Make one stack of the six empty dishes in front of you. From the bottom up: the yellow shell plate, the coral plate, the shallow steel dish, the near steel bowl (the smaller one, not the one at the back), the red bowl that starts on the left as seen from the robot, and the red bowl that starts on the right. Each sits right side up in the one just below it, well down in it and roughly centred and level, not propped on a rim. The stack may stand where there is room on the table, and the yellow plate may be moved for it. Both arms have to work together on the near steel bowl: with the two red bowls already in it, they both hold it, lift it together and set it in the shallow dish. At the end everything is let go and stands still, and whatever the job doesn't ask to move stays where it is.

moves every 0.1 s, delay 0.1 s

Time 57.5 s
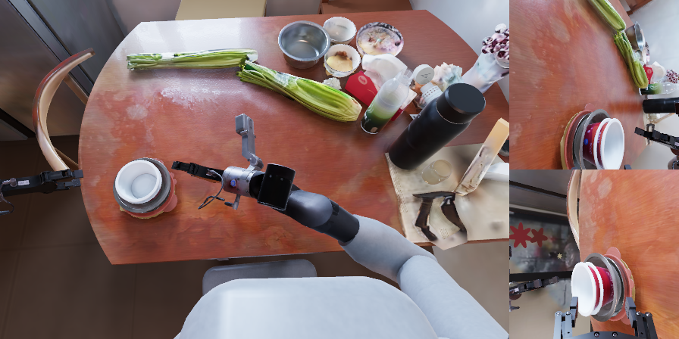C568 R460669317419548534553585505059e582656259 L397669311579551534554416504059e385603228

done
